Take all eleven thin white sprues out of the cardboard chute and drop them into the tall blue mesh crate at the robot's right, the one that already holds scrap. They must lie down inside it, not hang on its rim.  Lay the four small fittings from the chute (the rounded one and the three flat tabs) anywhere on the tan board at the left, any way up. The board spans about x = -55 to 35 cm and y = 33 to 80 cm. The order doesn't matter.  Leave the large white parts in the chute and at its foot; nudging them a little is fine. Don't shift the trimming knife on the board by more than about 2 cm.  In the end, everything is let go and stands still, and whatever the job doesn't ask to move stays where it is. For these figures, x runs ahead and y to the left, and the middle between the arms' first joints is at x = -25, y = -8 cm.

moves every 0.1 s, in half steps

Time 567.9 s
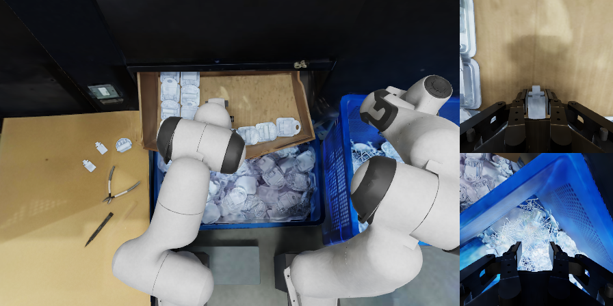C570 R634757368507599512559486579040e577633276 L484821409499587549600499504025e481682321

L500494496500500500475
L500494496501500498475
L500494496501500498475
L500494496
L500494496
L500494496
L500494496
L500492496
L500492496
L500492496
L500492496
L500482488
L500472484
L500452472
L500434461
L501422452
L500418444
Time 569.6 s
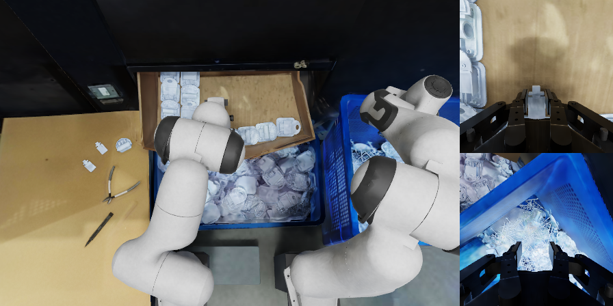C570 R634757368507599512559486579040e577633276 L484816408500587550600498504025e480678319

L502434450
L502454457
L503472464
L502484469
L503488472
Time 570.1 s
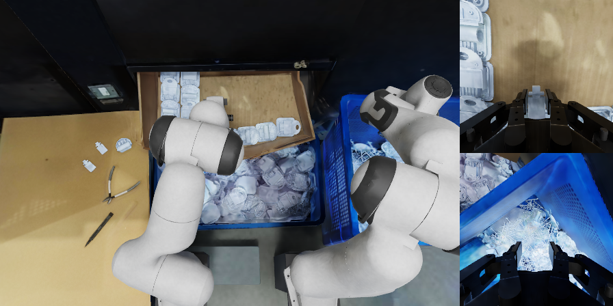C570 R634757368507599512559486579040e577633276 L484810405500587550600498503025e479672317

L504488474
L503486479
L504486486
L502488492
L499494497
